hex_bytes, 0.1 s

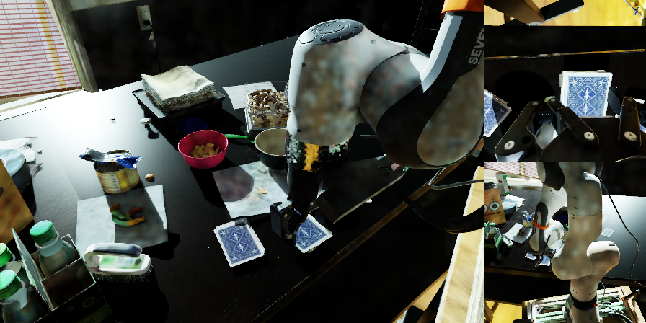R 98 449 382, 2 100 -1, -82 1 -57, 69. Camera 480, -2 61 80, 100 3 0

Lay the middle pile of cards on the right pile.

7EB7A27E37FF8018117E2
